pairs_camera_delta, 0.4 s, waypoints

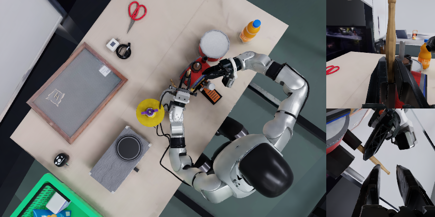R 165 -128 1004, -95 33 -2, 24 64 -73, 25. L 98 -136 1032, 27 -96 -10, 96 28 -2, 10. Camera 1194, 0 -10 -100

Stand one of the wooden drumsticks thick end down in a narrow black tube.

R: position x=+0 y=+0 z=+0 grip=+1 | L: position x=+0 y=+0 z=+1 rotation rx=+0.0 ry=+0.0 rz=-0.1 grip=+15
